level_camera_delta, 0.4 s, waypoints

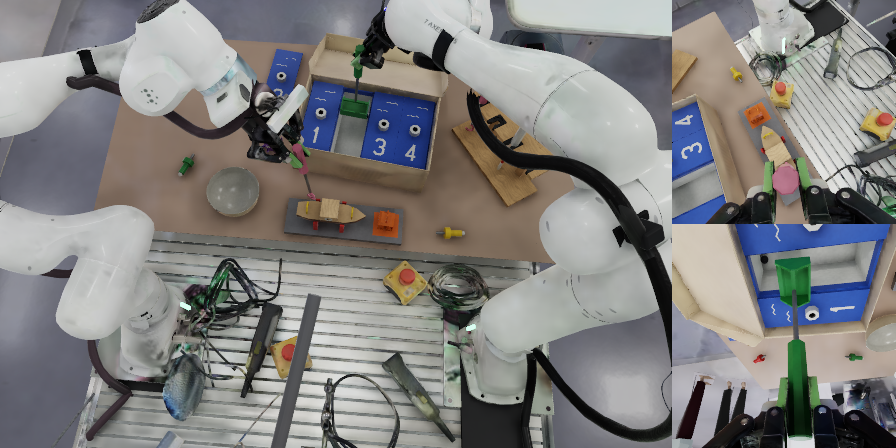R 62 871 721, -49 87 10, -20 0 -98, 19. L -57 848 475, 57 77 -27, -49 6 -87, 19. Camera 1162, 1 93 37, 100 -1 0

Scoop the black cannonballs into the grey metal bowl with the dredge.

R500511503500499501481 L500500500500500500482
